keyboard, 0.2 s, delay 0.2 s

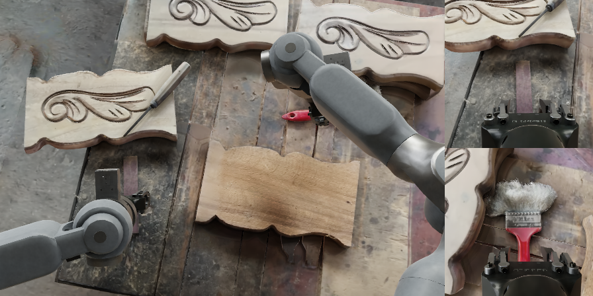R 229 1156 460, 34 94 2, 7 0 -100, 55. L -199 1162 274, -2 91 42, 100 0 4, 55. Camera 1183, 0 95 31, 100 0 0

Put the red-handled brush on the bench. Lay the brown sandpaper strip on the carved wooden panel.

R> f5 x1 L> a1 f4 x1
